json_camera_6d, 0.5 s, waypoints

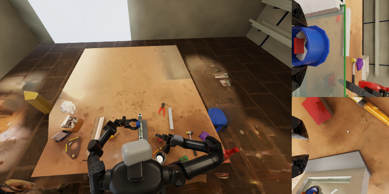R 125 423 1220, -51 13 85, -78 -49 -40, 30. L -84 317 1288, 94 14 31, 8 79 -61, 70. Camera 1307, -1 -63 -78
{"right": {"position": [0.125, 0.423, 1.220], "rotation": [-0.363, 0.863, -0.351, -0.777, -0.489, -0.396], "gripper": 0.030}, "left": {"position": [-0.084, 0.317, 1.288], "rotation": [0.333, -0.602, -0.725, 0.085, 0.785, -0.613], "gripper": 0.070}}

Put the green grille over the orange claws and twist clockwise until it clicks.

{"right": {"position": [0.242, 0.516, 1.156], "rotation": [-0.506, 0.840, -0.197, -0.861, -0.480, 0.166], "gripper": 0.031}, "left": {"position": [-0.084, 0.317, 1.288], "rotation": [0.332, -0.602, -0.726, 0.084, 0.785, -0.613], "gripper": 0.058}}
